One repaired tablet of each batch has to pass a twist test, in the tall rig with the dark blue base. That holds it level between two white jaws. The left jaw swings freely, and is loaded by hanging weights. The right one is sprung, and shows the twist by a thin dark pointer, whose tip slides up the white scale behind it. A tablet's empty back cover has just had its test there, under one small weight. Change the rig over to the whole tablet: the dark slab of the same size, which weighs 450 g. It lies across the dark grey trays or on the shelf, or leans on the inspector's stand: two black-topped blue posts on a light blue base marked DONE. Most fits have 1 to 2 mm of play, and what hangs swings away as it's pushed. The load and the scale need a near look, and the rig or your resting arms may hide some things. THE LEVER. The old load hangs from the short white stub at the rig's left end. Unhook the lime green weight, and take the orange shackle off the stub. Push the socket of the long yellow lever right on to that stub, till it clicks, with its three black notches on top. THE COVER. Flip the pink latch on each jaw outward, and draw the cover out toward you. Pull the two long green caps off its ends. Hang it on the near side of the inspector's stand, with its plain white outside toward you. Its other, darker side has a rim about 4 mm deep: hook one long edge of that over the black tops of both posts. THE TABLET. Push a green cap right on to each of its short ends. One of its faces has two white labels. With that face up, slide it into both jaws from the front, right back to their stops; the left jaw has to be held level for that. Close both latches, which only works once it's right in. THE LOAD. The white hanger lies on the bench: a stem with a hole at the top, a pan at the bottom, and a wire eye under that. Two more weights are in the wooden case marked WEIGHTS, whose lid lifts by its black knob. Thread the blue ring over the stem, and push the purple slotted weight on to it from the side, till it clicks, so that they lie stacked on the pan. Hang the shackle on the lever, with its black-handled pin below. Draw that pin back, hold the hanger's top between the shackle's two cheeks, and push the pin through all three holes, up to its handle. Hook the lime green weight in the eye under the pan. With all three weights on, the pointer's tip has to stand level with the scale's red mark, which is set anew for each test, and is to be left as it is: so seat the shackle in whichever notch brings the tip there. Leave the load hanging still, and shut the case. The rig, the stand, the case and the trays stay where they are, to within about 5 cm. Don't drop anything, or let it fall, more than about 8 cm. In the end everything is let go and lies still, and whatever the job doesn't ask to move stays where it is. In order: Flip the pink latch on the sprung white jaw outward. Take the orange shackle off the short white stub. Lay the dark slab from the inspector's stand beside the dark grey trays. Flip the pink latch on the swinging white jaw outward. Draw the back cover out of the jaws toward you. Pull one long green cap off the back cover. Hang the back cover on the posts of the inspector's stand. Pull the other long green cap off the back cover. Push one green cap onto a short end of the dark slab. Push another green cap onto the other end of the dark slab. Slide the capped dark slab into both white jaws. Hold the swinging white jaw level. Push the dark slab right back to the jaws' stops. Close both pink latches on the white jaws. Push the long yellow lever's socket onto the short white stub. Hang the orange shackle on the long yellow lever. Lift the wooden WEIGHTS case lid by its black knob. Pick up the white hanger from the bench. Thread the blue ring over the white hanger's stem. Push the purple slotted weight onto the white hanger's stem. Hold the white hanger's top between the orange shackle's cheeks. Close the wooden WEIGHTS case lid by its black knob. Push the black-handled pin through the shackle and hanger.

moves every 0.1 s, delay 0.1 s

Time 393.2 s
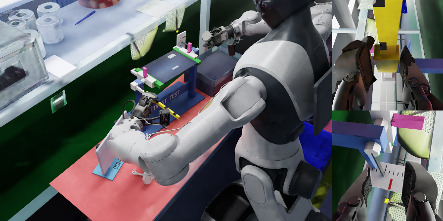C544 R542704577408526469475403492036e672669569 L483711489543500590500600500027e494667377

R499496504
R498496504
R499497503
R499497501
R500497500
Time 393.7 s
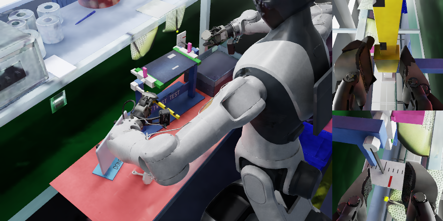C544 R542704579408526469475403492036e671669570 L483711489543500590500600500027e494667377

R500498500
R500498500
R500498500
R500498500
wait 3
L499500501
L498500503
L497499504
L497499504
L496500505
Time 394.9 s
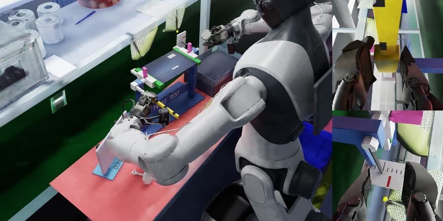C544 R541703579408526469476403492036e671669570 L483711490542500591500600500027e494668378

L494500506
L493499507
L493499507
L493499507
L493500507
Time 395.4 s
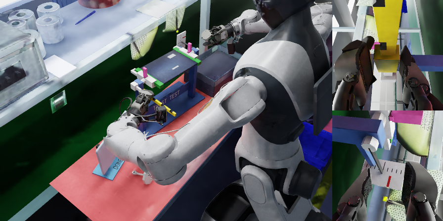C544 R541703579408526469476403492036e671669570 L480711493542500591500600500027e493671380

L493500507
L493499507
L496499504
L496499504
L495500505
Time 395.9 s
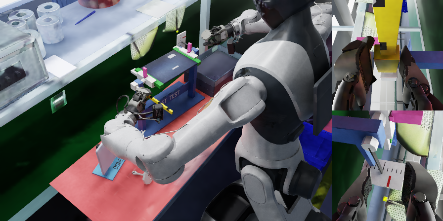C544 R541703579408526469476403492036e671669570 L477711496542500591500600500027e492673382

L495500505
L496500504
L495499505
L495499505
L496499504
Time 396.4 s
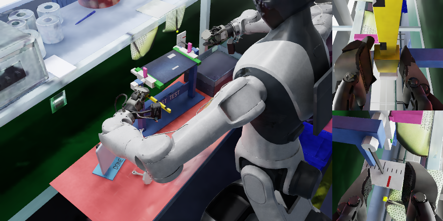C544 R541703579408526469476403492036e671669570 L475711498543500590500600500027e491675384

L496499504
L496499504
L496499504
L496500504
L497500503
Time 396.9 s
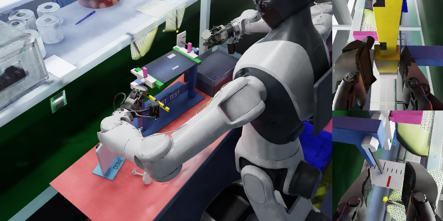C544 R541703579408526469476403492036e671669570 L473711500543500590500600500027e491676385

L498499503
L497499503
L496499504
L495499505
L500500500500500500490
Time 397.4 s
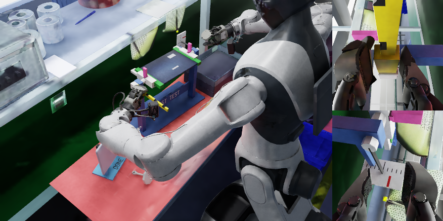C544 R541703579408526469476403492036e671669570 L473711500544501590500600500027e490677387

hold
hold
hold
hold
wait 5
L500500500500500500518
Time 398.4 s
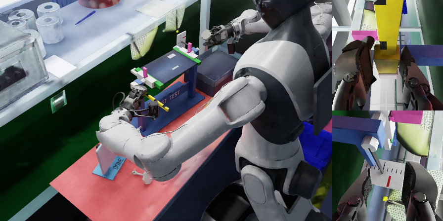C544 R541703579408526469476403492036e671669570 L473711500544501590500600500027e490677387

L500500500500500500518
L500500500500501500513
hold
hold
hold
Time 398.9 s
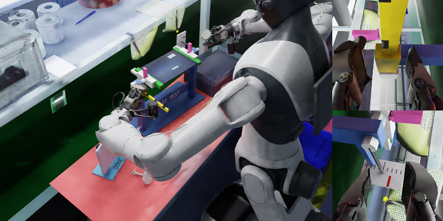C544 R541703579408526469476403492036e671669570 L473711500544500590500600500044e490677387

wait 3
L497500495499500500500
L494500490498500500500
L491500487498500501500
L490499487498500501500
L490499487498500500500
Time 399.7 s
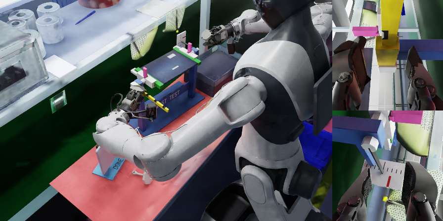C544 R541703579408526469476403492036e671669570 L471711497545503589499600497044e490676386

L490498487498500500500
L493499490
L490498495493501502500
L487497498487502502500
L486493500490502502500
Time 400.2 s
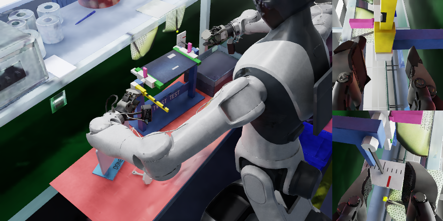C544 R541703579408526469476403492036e671669570 L467712492547511588499599488044e490674386

L487493500490502502500
L486496500488503502500
L488494501491503502500
L487494501490502502500
L487496500487503502500
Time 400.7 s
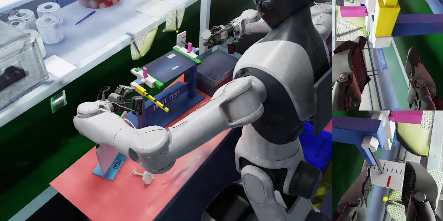C544 R541703579408526469476403492036e671669570 L461710492550528582495595470044e487672389

L488495501490503502500
L489498501489503502500
L489503498484503502500
L493506498486503503500
L498510497488503503500
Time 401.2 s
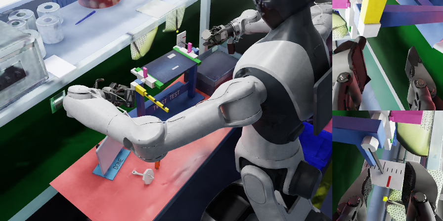C544 R541703579408526469476403492036e671669570 L455710491553551568489583446044e483670398

L501513496488503502500
L503512497491503501500
L505513497494502501500
L505514495494501501500e499492500
L506514495493501501500e498491500
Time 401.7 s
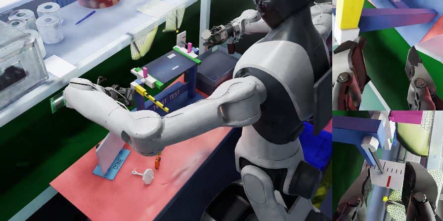C544 R541703579408526469476403492036e671669570 L456716489554563556484573433044e482669402

L505514494493502502500
L504512495495502501500
L504512496495501501500
L506513496495501501500
L507513496495501501500
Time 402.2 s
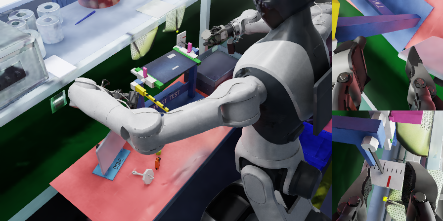C544 R541703579408526469476403492036e671669570 L459722487554569548481565427044e481667402

L507514495495501501500e499494500
L506515494495501501500e499493501
L505514494494501501500
L506513495494501501500
L505509497497501501500
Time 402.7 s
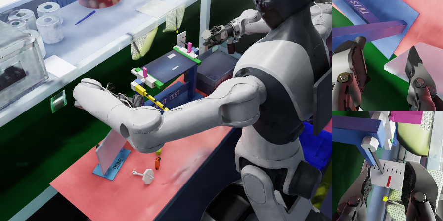C544 R541703579408526469476403492036e671669570 L461728485553574541479559422044e481665402

L505509497497501501500
L505512495496501501500
L507514493495501501500
L508515493494501501500e499494500
L507515493495501501500e499493500
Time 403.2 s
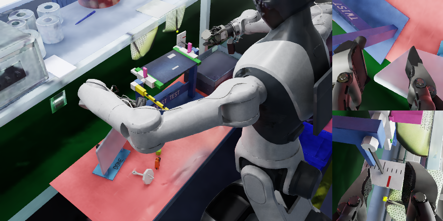C544 R541703579408526469476403492036e671669570 L464733483552578535476553418044e481666403

L506513493495500502500
L507513494495500502500
L505509495496501501500
L505509494497500501500
L506511493496500502500
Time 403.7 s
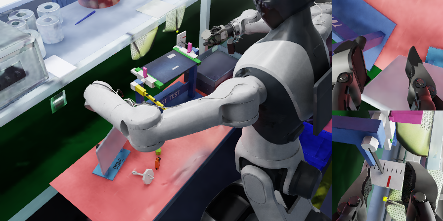C544 R541703579408526469476403492036e671669570 L467740480550582528474545414044e481664403

L507513491495500502500
L508513491495500502500
L508513490495499502500
L508513490495499503500
L507513490495500503500e500495497
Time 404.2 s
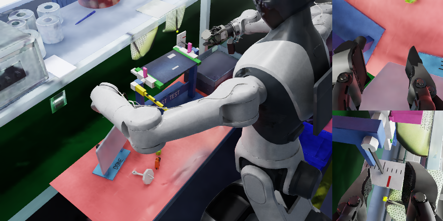C544 R541703579408526469476403492036e671669570 L470745477546586521473536411044e481664401

L506508493497500501500e500495500
L504506493497499502500
L505508491496499503500
L508510489496499503500
L508510489496499503500
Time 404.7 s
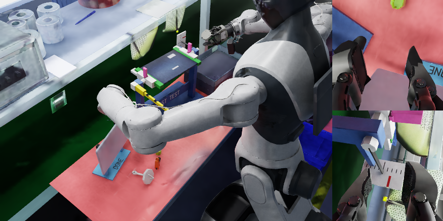C544 R541703579408526469476403492036e671669570 L473749474542589516473530408044e482663399

L508511488496499503500
L508511489496499503500
L507509490496499503500
L507509490496499503500
L507509489496498503500
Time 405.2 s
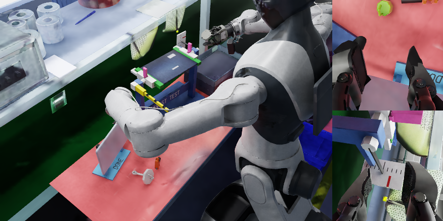C544 R541703579408526469476403492036e671669570 L476754469536593511473521406044e483663396

L509510488496498503500
L509510488496499504500
L509510488496499503500
L508509489496499503500
L507508490497499503500
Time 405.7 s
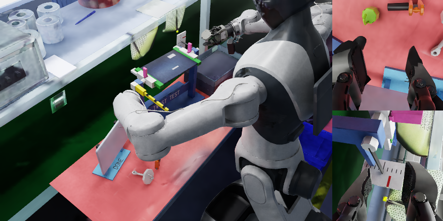C544 R541703579408526469476403492036e671669570 L479758465529595506475514404044e484663394

L505505494
L504505493498499501500
L504506493497498501500
L506506492498499501500
L506506493498499502500
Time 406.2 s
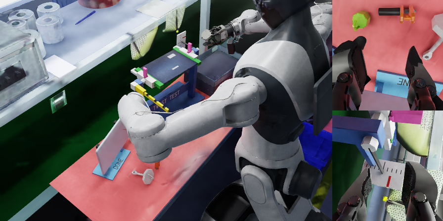C544 R541703579408526469476403492036e671669570 L481761461525597503476509403044e484663392

L505505493e500496500
L505504494498500501500e499495501
L502503495
L504503497499500501500
L503503496499499501500
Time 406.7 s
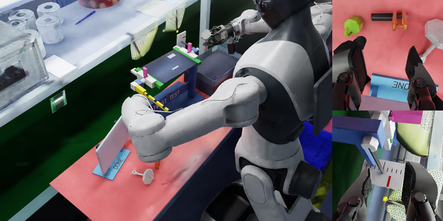C544 R541703579408526469476403492036e671669570 L483762459522598500477505403044e485662392

L504504495498499501500
L503504495
L504503497
L504503496499499501500
L503503496
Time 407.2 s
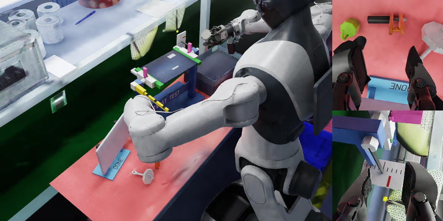C544 R541703579408526469476403492036e671669570 L483764458520598499478503403044e485662392

L504503496499500500500e498495503
L503503496498500501500e498494504
L502503497
L503502498499500501500
L502502498
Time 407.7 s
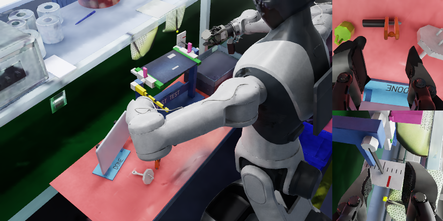C544 R541703579408526469476403492036e671669570 L485765456518598496478500402044e484661392

L503502498
L501501498
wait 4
R502503495501499497500 L502505498
R505506491502497495500 L503509498
R506506489503497495500 L504511497500501500500
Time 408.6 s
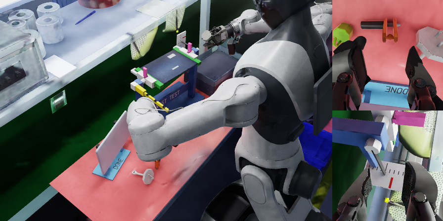C544 R542705578410528468473404491036e671669570 L485766455518598496479500402044e484662392

R506507489503497494500 L503511498
R506507489503497494500 L503511497
R504503492502498497500 L502508498500501500500
R505504492502498496500 L502507499e497497506
R506507490502497495500 L501507500e496496507
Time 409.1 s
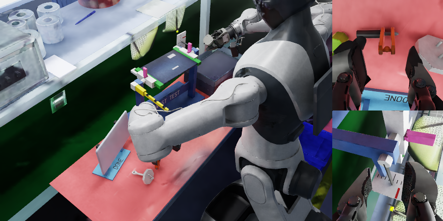C544 R545708573414538466465407485036e673668569 L487771454518598496477500403044e484663393

R506506489503496495500 L499506500
R506507489503497494500 L499507501
R506506489502497494500 L500507501
R504504492502498496500 L502506500
R504504492502498497500 L501503500500500499465
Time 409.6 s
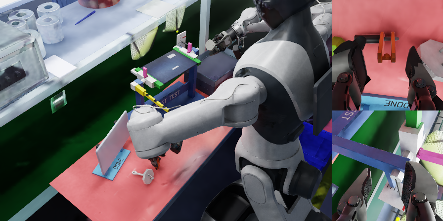C544 R548711567420548463457412480036e673667569 L487774454518598496477500403044e483663395

R506506490503497495500 L500501500500500500465
R507507489503497494500 L499500500500500500477e498494505
R506506489502497495500 L500500500500500500488e497493506
R506507488502496495500 L500500500500500500488
R504505492502497496500 L500500500500500500488
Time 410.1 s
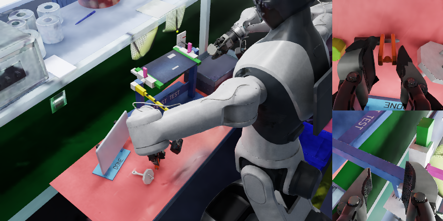C544 R551715562427556461450417474036e673667569 L487775454518598496477501403021e483661396

R502505491502498496500
R503507488503497495500
R503508486504497495500
R503508486503497495500 Le497494506
R503508486503497495500 Le497493507
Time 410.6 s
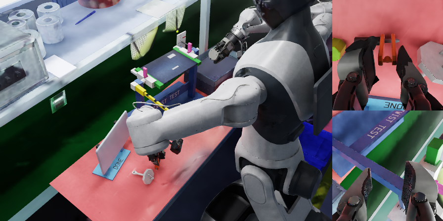C544 R553718558433563461445423469036e673667569 L487775454518598496477501403021e483661397

R502506489502497496500
R500505490502497497500 L500494500
R499506490503498497500 L500488500500501500490
R498506488503498496500 L499484501
R499506488503498496500 L499484500500501500490
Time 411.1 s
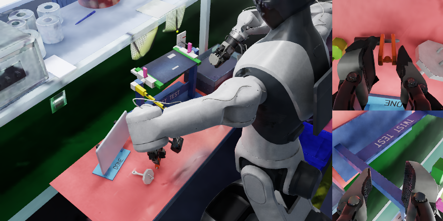C544 R554721552440570462440429463036e670667570 L488772454519598496476500403021e482658397

R498506489504498497500 L499485499e501488498
R499507489504498497500 L498485500e501487498
R499507488503498497500 L498484500500501500490
R499505491502498497500e493506503 L499488500
R497505491503498497500e491507503 L499488499500501499490
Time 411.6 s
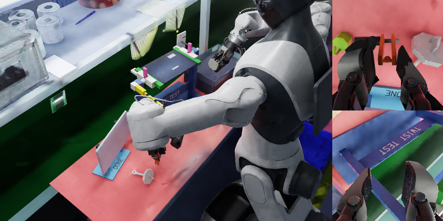C544 R553725548446576465437435457036e666668572 L488765453519598495475500403021e483654395

R495506489503498498500 L501486497
R495507487503498498500 L499485497500502499490
R496508488504498497500 L500485497e503488497
R496508487504498497500 L499485498501502499490e503487497
R496507487504498497500 L500484498500502498490
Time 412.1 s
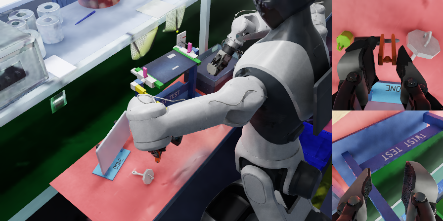C544 R552728544450581469435441452036e661671574 L488758452522597494472500404021e485651392

R496507487503498497500 L499485497500502498490
R496506489502498498500 L499489498
R498507490503498498500 L501489499501502500490
R499509491504498498500e488495504 L503486499
R499509490504498498500e486494505 L504485499500502499490e504490496
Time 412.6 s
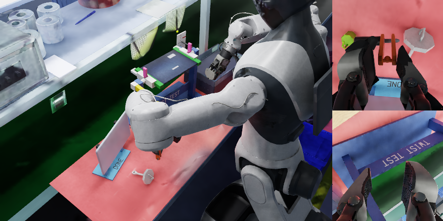C544 R550731539455585473433447447036e655672576 L489752450524597493468501405021e486648390

R499508491505498497500 L504485499500503499490e503489497
R498508490504498497500 L503485498501503500490
R498508489504498498500 L503485499501503500490
R499509490504498498500 L504486499501502499490e504492495
R500508491502498498500e487492503 L502489500
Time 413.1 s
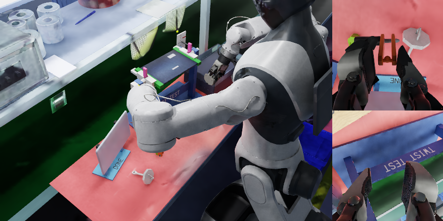C544 R549735536458588479432454442036e649672578 L491745449525597492464501407021e488646387

R502508493503498498500e489488503 L504490500501502501490
R503509497505498498500 L507489500501504501490
R504510495504497498500 L510488501501504500490
R505510494504497498500 L509488501502503501490
R505511494504498498500e488491502 L509488501502503501490
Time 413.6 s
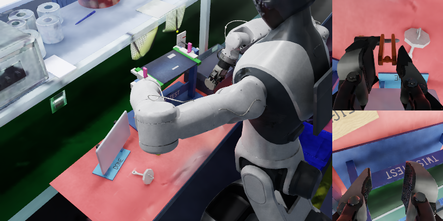C544 R551740533462591483433461437036e644669579 L494739449524597492458502409021e490643384

R505511494504498498500e486489502 L509488501502503501490e505492496
R504510496505497498500 L509488501502504501490e505490497
R503507496504497498500 L506491500501503501490
R505508497504498498500 L506491502501503501490
R508510498504498498500e491489501 L508490503501503501490
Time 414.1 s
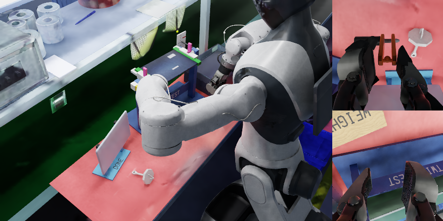C544 R553744531466593488434467433036e639667580 L499734449522597493453504412021e492642381

R510512498504497498500 L510489504502504502490
R509512499505497499500 L510489503502504502490
R509512499505497499500 L511489503502504501490e504486501
R510513497504497498500e488489500 L510489504502504501490e504481503
R510512497504497498500e485485500 L508489502501504503490
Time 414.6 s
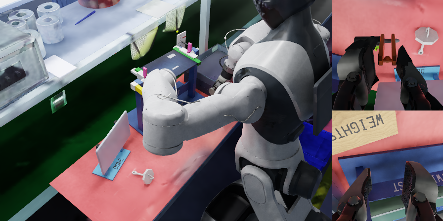C544 R557750531468595494436474428036e637665580 L504729451519598494447505415021e493639381

R507508500504497498500 L506492502501503502490
R507508499503497498500 L503492504501504501490
R508510500504497499500 L501490507500504501490e501475513
R510512500504497498500e487490499 L501488508500504501490e502469518
R512513498504497498500e483487499 L499488507499504502490
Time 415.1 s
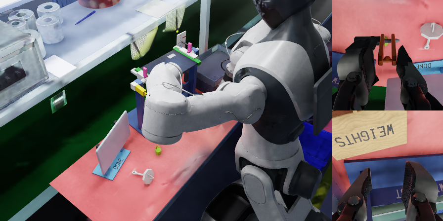C544 R561755531471596499438480424036e632661580 L507724453517598494441505419021e494632384

R510511501505497499500 L498488508500504502490
R510512499504497498500 L499489508500505501490
R510512499504497498500e484494498 L500489507500504501490e505476515
R509510499504498498500e481490497 L500490506500503501490e507475515
R508508501504497498500 L495491505499503501490
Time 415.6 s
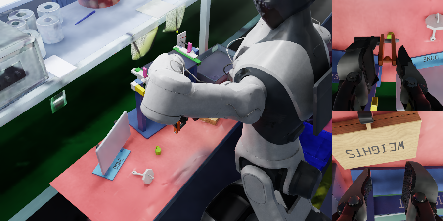C544 R565760531473596504440486421036e626658580 L507719457515599492435504424021e495623390

R507508499503497499500 L494493506
R507508499503498499500 L495493507499502501490
R507508499502498499500e481489495 L497494506e505483515
R507507499502498499500e477484494 L496494505499502500490e507483514
R505505503504498499500 L494495503
